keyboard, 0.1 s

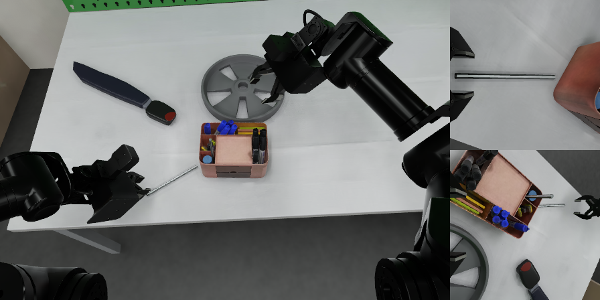R 65 637 499, -62 77 -16, -44 -17 88, 59. L -266 786 296, 43 86 27, 53 1 -85, 35. Camera 857, -4 89 46, 100 4 0

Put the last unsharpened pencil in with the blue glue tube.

L> d4 f10 w3 x6
